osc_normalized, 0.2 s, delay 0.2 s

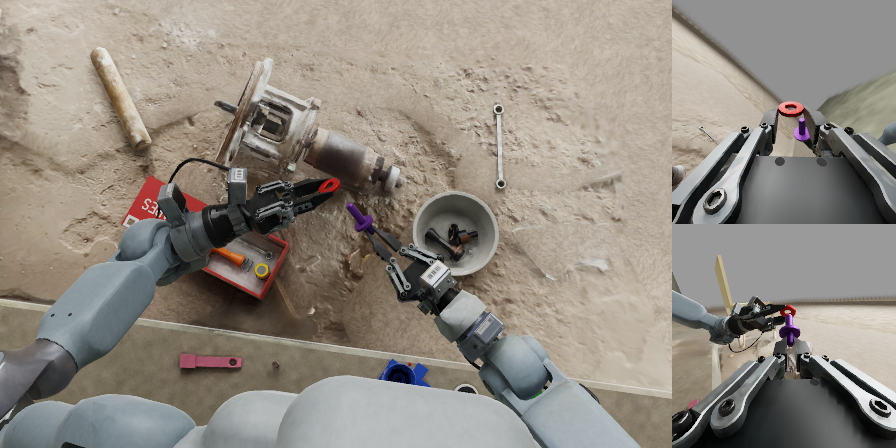R 340 23 397, 60 80 -2, 80 -60 -2, 10. L 390 100 424, 39 -89 23, -73 -15 67, 33. Camera 100 44 1551, 21 3 -98, 14 -99 0

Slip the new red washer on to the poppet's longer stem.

[0.000, 0.000, 0.000, 0.000, 0.000, 0.000, 1.00, -0.007, -0.011, 0.001, -0.010, 0.002, 0.001, 1.00]
